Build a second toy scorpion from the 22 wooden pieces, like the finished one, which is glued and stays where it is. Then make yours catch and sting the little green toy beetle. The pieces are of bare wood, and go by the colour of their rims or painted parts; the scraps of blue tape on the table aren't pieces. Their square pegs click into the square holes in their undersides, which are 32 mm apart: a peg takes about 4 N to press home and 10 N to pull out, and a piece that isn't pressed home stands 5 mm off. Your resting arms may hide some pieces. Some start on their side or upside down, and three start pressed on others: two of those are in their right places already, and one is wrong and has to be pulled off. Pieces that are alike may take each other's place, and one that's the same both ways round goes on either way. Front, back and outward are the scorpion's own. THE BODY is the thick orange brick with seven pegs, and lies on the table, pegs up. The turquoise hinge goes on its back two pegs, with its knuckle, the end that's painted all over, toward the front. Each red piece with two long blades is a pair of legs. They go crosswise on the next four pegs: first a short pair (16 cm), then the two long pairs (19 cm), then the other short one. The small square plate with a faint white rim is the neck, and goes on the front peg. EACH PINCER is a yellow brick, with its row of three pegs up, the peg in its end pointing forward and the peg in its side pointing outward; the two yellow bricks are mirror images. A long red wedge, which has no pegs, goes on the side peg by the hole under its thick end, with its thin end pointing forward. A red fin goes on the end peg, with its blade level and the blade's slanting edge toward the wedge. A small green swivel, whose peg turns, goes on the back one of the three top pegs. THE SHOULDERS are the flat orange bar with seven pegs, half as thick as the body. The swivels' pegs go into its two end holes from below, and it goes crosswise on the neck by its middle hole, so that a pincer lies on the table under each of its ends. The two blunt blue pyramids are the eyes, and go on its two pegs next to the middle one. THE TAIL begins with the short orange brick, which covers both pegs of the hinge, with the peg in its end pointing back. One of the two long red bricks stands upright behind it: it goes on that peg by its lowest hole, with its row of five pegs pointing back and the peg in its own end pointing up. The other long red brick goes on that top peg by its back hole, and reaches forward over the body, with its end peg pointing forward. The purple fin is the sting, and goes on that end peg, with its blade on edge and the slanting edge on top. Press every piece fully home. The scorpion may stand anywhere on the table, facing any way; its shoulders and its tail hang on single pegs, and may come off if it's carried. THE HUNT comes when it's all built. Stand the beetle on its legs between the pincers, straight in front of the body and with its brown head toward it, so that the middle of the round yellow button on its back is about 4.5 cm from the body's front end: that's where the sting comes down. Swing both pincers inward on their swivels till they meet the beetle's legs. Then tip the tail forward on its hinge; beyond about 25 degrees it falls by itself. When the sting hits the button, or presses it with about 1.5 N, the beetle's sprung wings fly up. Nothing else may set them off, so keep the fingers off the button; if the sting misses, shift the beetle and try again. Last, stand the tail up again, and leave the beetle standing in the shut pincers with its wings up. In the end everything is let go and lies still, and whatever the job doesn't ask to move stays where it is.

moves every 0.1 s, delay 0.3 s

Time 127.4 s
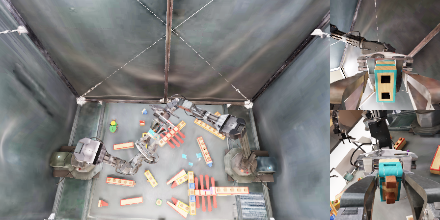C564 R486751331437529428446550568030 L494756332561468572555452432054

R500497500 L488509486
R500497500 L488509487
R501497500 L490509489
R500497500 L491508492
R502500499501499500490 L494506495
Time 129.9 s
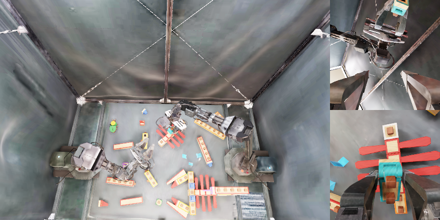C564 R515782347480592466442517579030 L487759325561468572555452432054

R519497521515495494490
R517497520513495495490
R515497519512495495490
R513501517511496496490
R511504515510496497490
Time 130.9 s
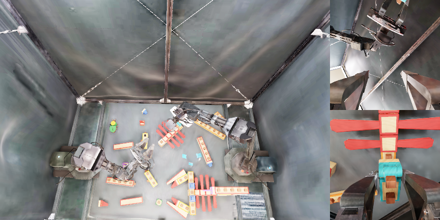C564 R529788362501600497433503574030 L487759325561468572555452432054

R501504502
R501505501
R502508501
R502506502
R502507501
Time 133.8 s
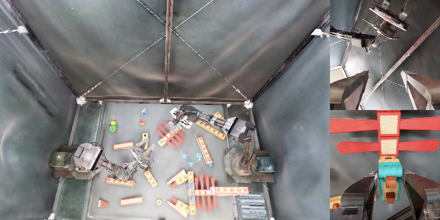C564 R529793363499600499432500574030 L487759325561469572555452432054

R501504502
R501504501
R500502501
hold
hold
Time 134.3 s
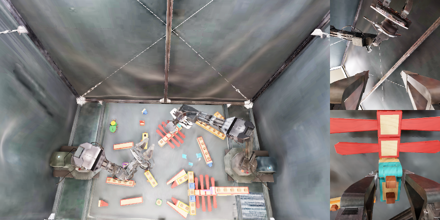C564 R529795363500600499432501573030 L487759325561469572555452432054

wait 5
R499499499
R498500498
R497499497
R496500495
R496500495
R497501496
R498501497
R498501497
R499501497
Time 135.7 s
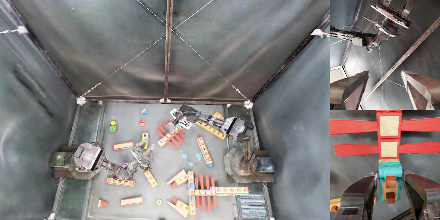C564 R529796363500600499433501574030 L487759325561469572555452432054

R499501497499500499490
R499501497
R499502497
R498502497
R498501498
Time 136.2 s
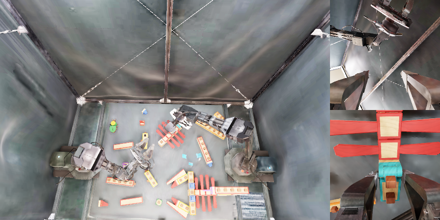C564 R529796363501600499433502574030 L487759325561469572555452432054

R498502497500499499490
R498503497
R498502497
R498500498
R498500497
R498500497
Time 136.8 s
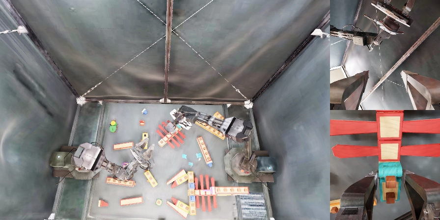C564 R529798362502600498432502574030 L487759325561469572555452432054

R497500498
R498500498
R498500497
R498500497
R499500498
R499501498
R498500498
R498500497
R498500498
R498500498
R498500498
R498500498
R498500497
R498500498
R498500498
R498500498
R498500498
R498500498
R498500498
R498500498
R498501498
R499502499
R500503498499500500490
R500505498
R501508497497500500490
R501510497497500498490
R501511497498500496490
R501510495500500497490
R501511495502500498490
R502511495501499501490
R504510496499499503490
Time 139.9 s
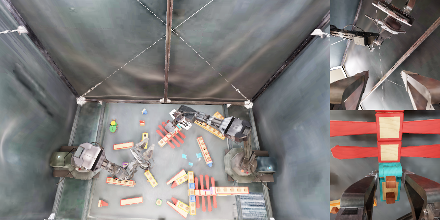C564 R529798362504600498433504574030 L487759325561468572555452432054

R505509496498500501490
R506509497497500498490
R504509498497500498490
R502509498497500498490
R503509497497500498490
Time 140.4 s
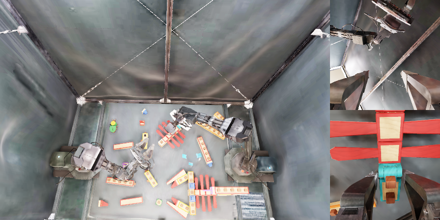C564 R529799362501600500433501574030 L487759325561468572555452432054

R503509497
R504508497
R504508497
R503508496
R504508497
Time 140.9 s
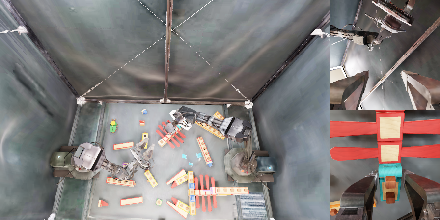C564 R529799362502600499433502574030 L487759325561468572555452432054

R503509497
R504509497
R504508496
R504508496
R503509497
R504509496
R504509496
R504508497
R504509497
R503509497
R503507498
R503505499499500499490
R503503501
R502501501
R502502501499500500519
R502502501500500500519
R501502500500500500516
hold
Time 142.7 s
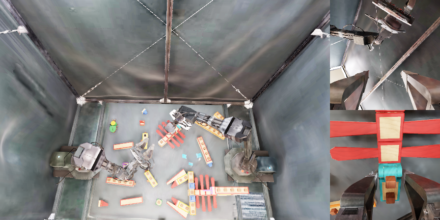C564 R529799363502600498433503574031 L487759325561468572555452432054

hold
R502501501
hold
R501495501
R501490501
R501480501
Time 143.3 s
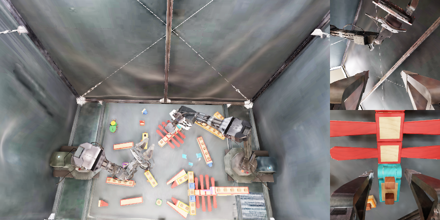C564 R529799362503600498432503574048 L487759325561468572555452432054

R499469503
R499455501503498503500
R499448497505495504500
R505455488507488503500
R509465480509483502500
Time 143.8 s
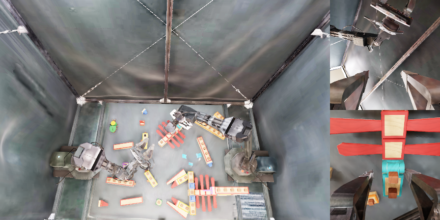C564 R531795362505600497432506574048 L487759325561468572555452432054

R515478474509480500506
R518485473509480499506
R522490475509480499506
R524492475509479499500
R524494477508479499500
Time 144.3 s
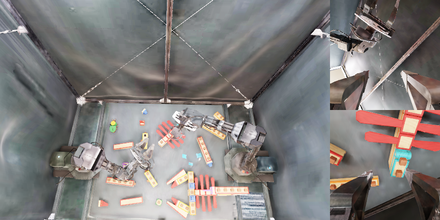C564 R535782354504600508419499558051 L487759325561468572555452432054

R525496477508479499500
R526499479508479499500
R526501480508479499500
R524502483507480499500
R524504483506480498500
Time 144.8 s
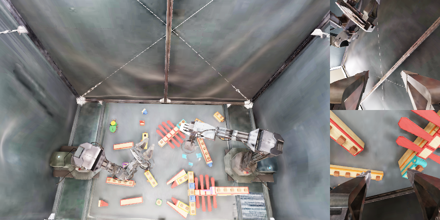C564 R545780343501598520404495529055 L487759325561468572555452432054

R523505486506481498500
R522506487506482498500
R520507489506484498500
R519509490505485498500
R517511491504486498500
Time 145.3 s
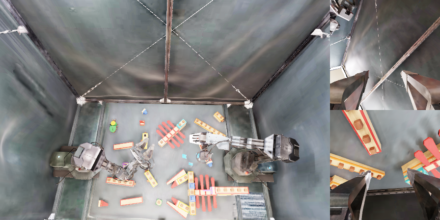C564 R556781335495595530400496499055 L487759325561468572555452432054

R516513492504487498500
R513517494504489498500
R511520494503490498500
R507515497502494498500
R504514499501497498500
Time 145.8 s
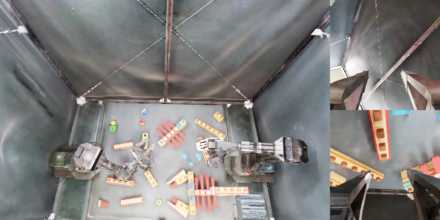C564 R564785331490593535402498478055 L487759325561468572555452432054

R503515500
R502516500
R502512500
R502511500
R503511499
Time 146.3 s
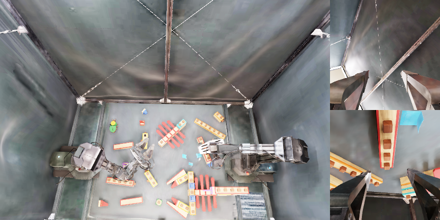C564 R566791330488592536404499471055 L487759325561468572555452432054

R502512499
R502510500
R502509500
R503510500
R503508500
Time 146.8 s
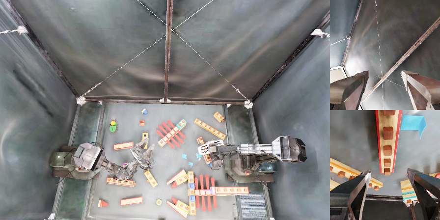C564 R565794330488592536404499471055 L487759325561468572555452432054

R503506500
R503505500
R502504500
R502504500
R503504500
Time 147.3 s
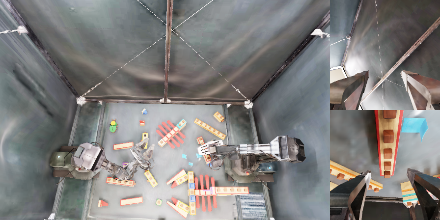C564 R565795330488592536404499471055 L487759325561468572555452432054

R502504500
R502504500
R503504500
R502504500
R502504500
R502504500
R502504500
R503504500
R503504500
R502504500
R503504500
R503504500
R503504500
R502504500
R503504500
R503504500
R502503500
R502503500
R503503500
R502507500
R502510500
R502516500
R502520500500499499500
R502521500
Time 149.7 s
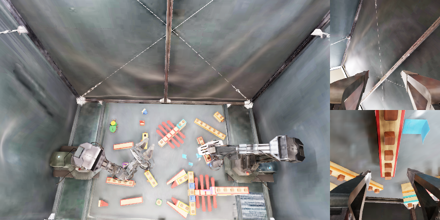C564 R566797330488593536404499471055 L487759325561468572555452432054

R502520500
R502517500
R503516500
R503513500
R503510500
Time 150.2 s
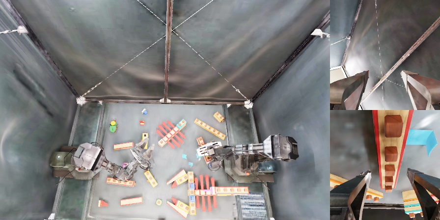C564 R566803330488592536404499471055 L487759325561468572555452432054

R503506500500499499460
R503504500500500499460
R503503500500500498460
R503503500500500498471
R503503500500500499470
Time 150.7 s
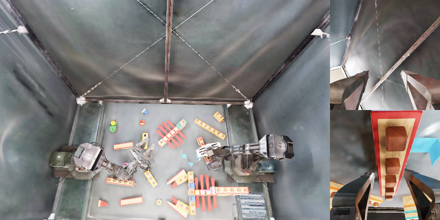C564 R565807330488592536405499470037 L487759325561468572555452432054

R503503500500500498471
R503503500 L501499500500499500500
R503503500 L503497499500497500500
R502503500 L507493498500494500500
R503503501 L510491496499492500500
R502498500 L513489494497489500500
R502494500 L515488492495488500500
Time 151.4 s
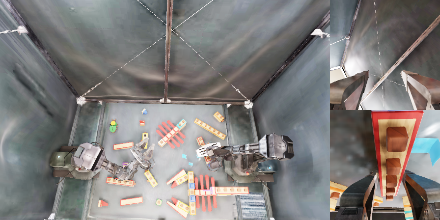C564 R566807330488592536405499470031 L488759325560468574557453433054

R502485500 L518486489492486501500
R499476501 L520485487490485503500
R495469501499505501490 L521485483487486504500
R493466501498509500490 L521486481484487505500
R489469499495515500490 L522487477481491506500
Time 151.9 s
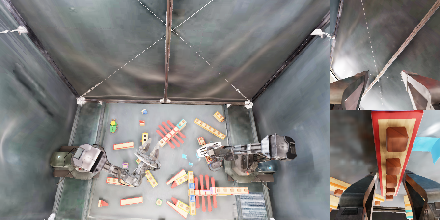C564 R567804330490593536405501470031 L494754324544474586571452449054

R488474497492518498490 L522488474480493507500
R487479494490519498490 L521488470480497507500
R487482492490520497490 L520487468479500507500
R486483489489520496490 L520485464479503507500
R485484487488520496490 L520485463479505507500
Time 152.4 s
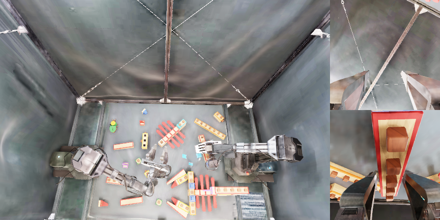C564 R564792329496595531401501487031 L502749316529500596584453474054

R483483485486519496490 L518484461480508506500
R482482483485518495490 L517484462481509505500
R481480480484517495490 L515482462483510503500
R480478478484517495490 L514481464484511503500
R479475478484515496490 L512482466486511502500
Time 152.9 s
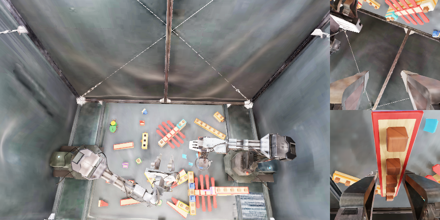C564 R558785323509599512401507514031 L509745302530532590590460484054

R479474477483513496490 L511481467487511501500
R480473478483511496490 L509481469488511501500
R480472479484510496490 L508481471489511501500
R481472481485508497490 L507482474491510500500
R482472482485506498490 L506482476492509499500
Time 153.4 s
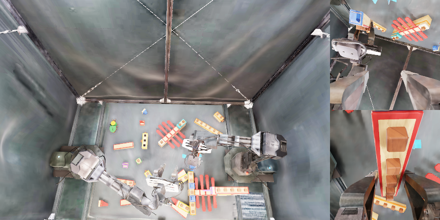C564 R550776313517598486407521531031 L514739288538552577591464479054

R485474484486505498490 L506483478493509498500
R486477486487505498490 L505484479493508498500
R487484488488504498490 L504485482494507498500
R488492489489502499490 L503486484495506498500
R492502494493502500490 L503489489496505498500
